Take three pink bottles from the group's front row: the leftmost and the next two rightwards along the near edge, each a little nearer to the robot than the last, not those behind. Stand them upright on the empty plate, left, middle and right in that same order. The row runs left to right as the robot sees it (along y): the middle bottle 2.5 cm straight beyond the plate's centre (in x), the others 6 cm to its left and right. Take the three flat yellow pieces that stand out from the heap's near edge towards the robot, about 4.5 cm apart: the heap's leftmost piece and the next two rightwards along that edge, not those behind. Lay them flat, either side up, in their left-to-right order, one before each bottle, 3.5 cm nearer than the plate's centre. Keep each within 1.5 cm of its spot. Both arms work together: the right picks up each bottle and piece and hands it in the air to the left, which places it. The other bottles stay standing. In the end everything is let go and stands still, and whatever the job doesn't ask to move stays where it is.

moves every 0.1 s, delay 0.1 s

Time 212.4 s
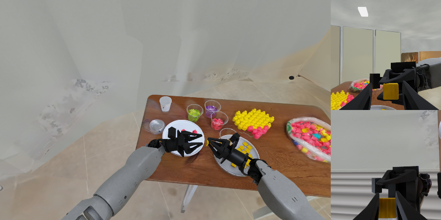C549 R544652343417489555487599499020e622639211 L539648341588454494493501400038e440643253 E500549

hold
L505502498500500500495
L508503497500500500495
L509503498
L508503498
L507504498
L507504498
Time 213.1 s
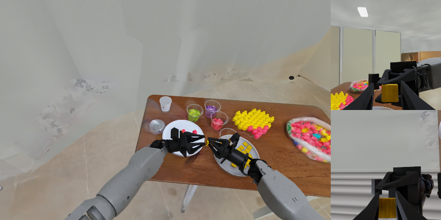C549 R544652343417489555487599499020e622639211 L542649341588453493493501400034e441643253 E500549

L507504498
L506504498
L504502499
L501502500
L500502500500500500483
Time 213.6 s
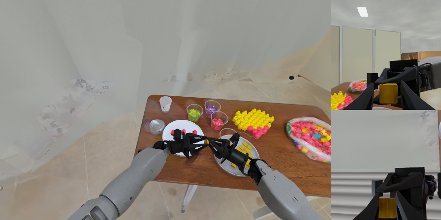C549 R544652343417489555487599499020e622639211 L545649340588453493493501400030e443643253 E500549

L500501500500500500483
L500501500500500500491
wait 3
L500501500500499501507
hold
hold
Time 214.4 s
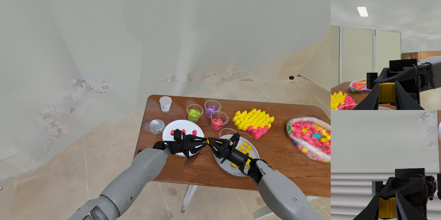C549 R545653344418490556487599499020e623639211 L545650340589454494494501400020e443643253 E500549

hold
hold
R499499500501500500514
R499499500501500500514
R500499500500500500510
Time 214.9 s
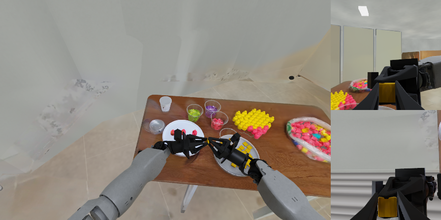C549 R545652344418489556486599500032e623639211 L545650341589454495494501400020e443643253 E500549

hold
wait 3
R507501500 L497499500
R514502499 L494499500
R527505498 L489499502499499503500
R537506498e527482499 L485500502498498507500
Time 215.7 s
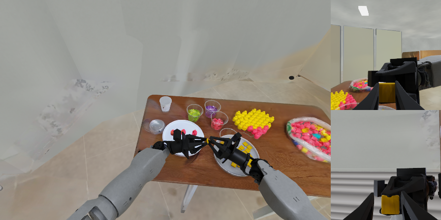C549 R550651343417487555485599501033e626637211 L543650340590456495495501400020e439643252 E500549

R531509498e526482501 L487500502498498507500
R533507499 L486505506497496509500
R534506498 L487509510496495513500
R526506497 L490505507497496510500
R523508497e518485501 L493509511497496512500
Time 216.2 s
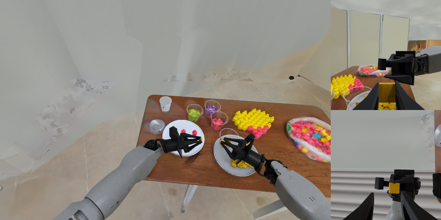C549 R564654342418488555486599500033e635630211 L537653344596473504503494400020e430641251 E500549

R522505498e520484503 L498515516496494515500
R516503500 L503516517496494517500
R509503502 L504512519497494516500
L504513519497494516500
Re508493504 L504514519496493517500
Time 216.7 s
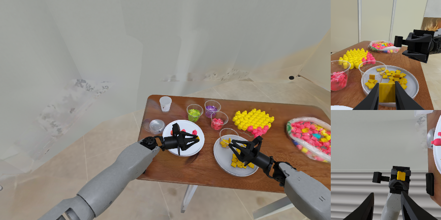C549 R569656342418489556487599500033e640626212 L538662352599502517517489402020e425638254 E500549

Re509492505 L505515518496493517500
L505514517496494516500e505497509
R504497502 L505514519496494516500e508498510
L507514518496494516500
R499502499 L509511518496494516500
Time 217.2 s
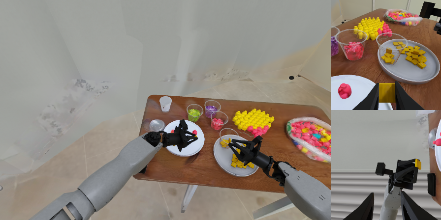C549 R570655342418489556487599500033e641625212 L538672360592530526531488406020e426636258 E500549

L509511518496494516500
Re506494504 L508514516496494516500
Re507493504 L508516514496494516500
L507519512496493517500
R501498501 L506520510496493517500
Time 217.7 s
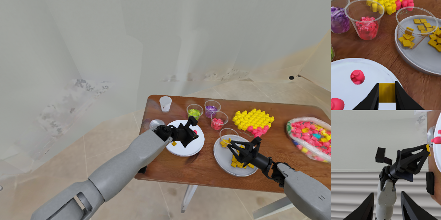C549 R569656342417490555487599499033e642624213 L540682367572561533547492412020e433635264 E500549

L506518506496494515500
L505515504497495512500
L504512504497496510500
L502511503497496509500
L502508502498497509500
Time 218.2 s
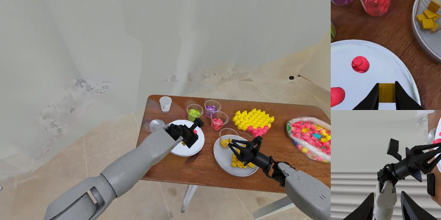C549 R569655342418489556487599500033e643624213 L540690368557575534555496416020e439635267 E500549

L503506501498497508500
L503506501498497508500
L503503502499498505500
L503502502
Re504496503 L501504502
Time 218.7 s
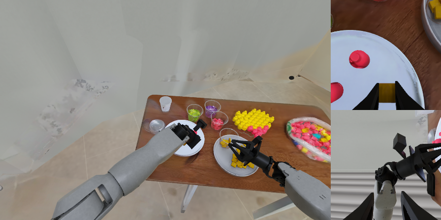C549 R569656342418489556487599500033e643623214 L541693368548581534558500418020e443635269 E500549

Re504496503 L500505502e498495506
L501502501e498495506
L501497502
L499496505
L499497504
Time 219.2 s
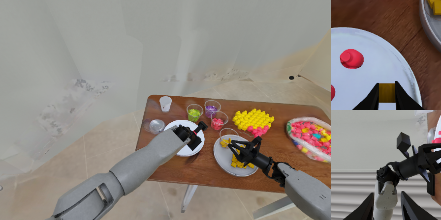C549 R569656342417490555487599499033e644623214 L542695367547582533557500418020e443634270 E500549

L500498503
L500498502
hold
hold
hold
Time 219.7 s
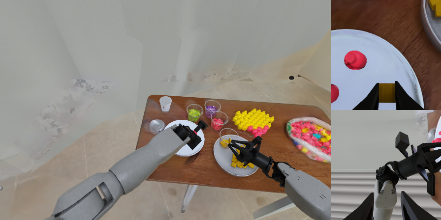C549 R569656342418489556487599499033e644623214 L542695367547582533557500418020e443634270 E500549

L500503501
L500506502
L500508502
L502507502
L504507500
L504508500
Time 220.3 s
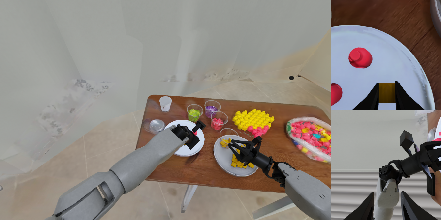C549 R569656342418489556487599500033e644623214 L540698370547581535558501419020e444633271 E500549

L503508498e500497504
L502507498e498496505
hold
hold
L499500500499500499520
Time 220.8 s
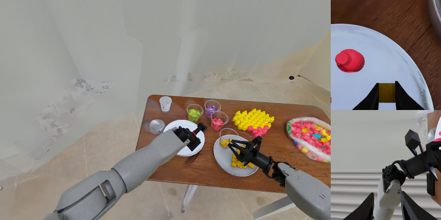C549 R569656342418489556487599500033e644623214 L542701368547581534557500418023e444633272 E500549

L499500499499500499520
L499500500500500500513
hold
hold
hold
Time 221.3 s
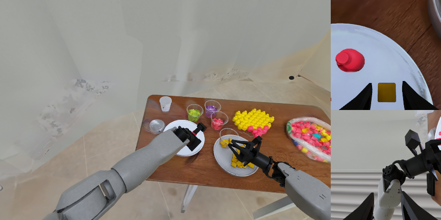C549 R569656342418489556487599500033e644623214 L542701368548581533557500418038e443633272 E500549

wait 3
L498493499
L496487497
L487477496
L481471495
L466469494
L455471493
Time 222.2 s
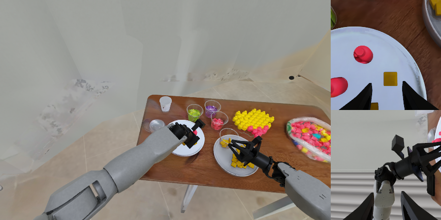C549 R569656342418489556487599500033e644623214 L533687367548581534557501418039e431630270 E500549

L447473493e447483494
L446475494e446480495
L451476497
L458477498
L470483497
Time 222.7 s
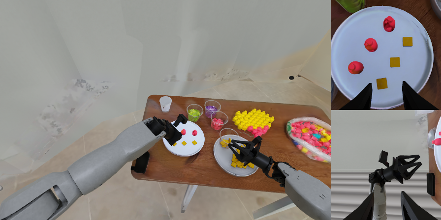C549 R569656342418489556487599500033e644623214 L511677365547581534558501419039e414624267 E500549

L481487496
L492494497e487489503
L499498497e493491504
L501497500
L501496502
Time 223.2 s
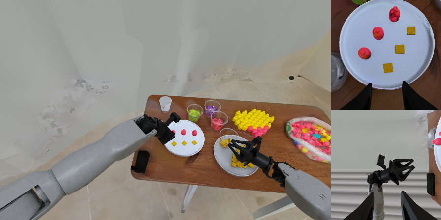C549 R569656342418489556487599500033e644623214 L507674363547582533558500418039e406620267 E500549

L501498501
hold
hold
hold
hold
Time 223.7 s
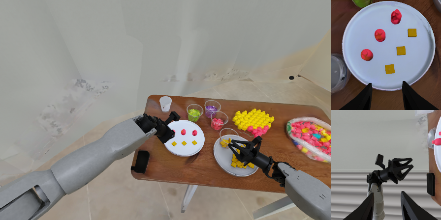C549 R569656342418489556487599500033e644623214 L507673363547581534558500418039e406620267 E500549

hold
hold
hold
hold
hold
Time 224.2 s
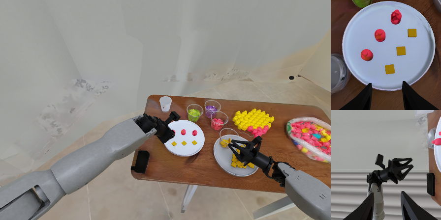C549 R569656342418489556487599500033e644623214 L507673364547581534558500418039e406620267 E500549

hold
hold
hold
hold
hold
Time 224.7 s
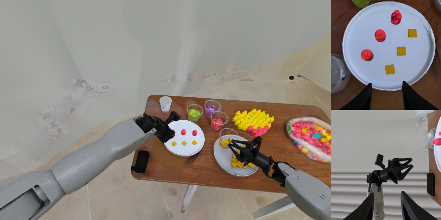C549 R569656342418489556487599500033e644623214 L507673364547581534558500418039e406620267 E500549

done
